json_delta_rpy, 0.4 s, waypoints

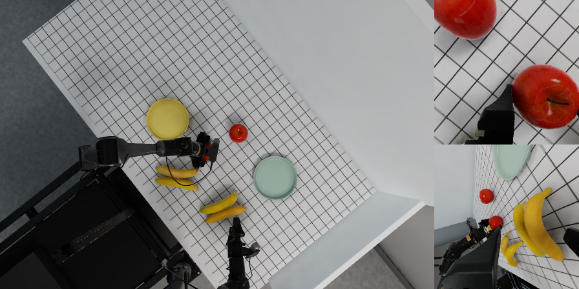R 293 -267 111, 53 66 -53, -40 -35 -84, 98. L 381 33 39, 22 -26 -94, -76 -65 0, 79. Camera 403 -13 1368, 2 3 -100, 79 -62 0

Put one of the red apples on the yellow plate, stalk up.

{"right": {"position": {"x": -0.1, "y": 0.1, "z": -0.1}, "rotation": {"roll": 0.1, "pitch": 0.1, "yaw": 0.0}, "grip": 1.00}, "left": {"position": {"x": -0.4, "y": 7.8, "z": 20.8}, "rotation": {"roll": -0.1, "pitch": -0.1, "yaw": 0.0}, "grip": 0.62}}
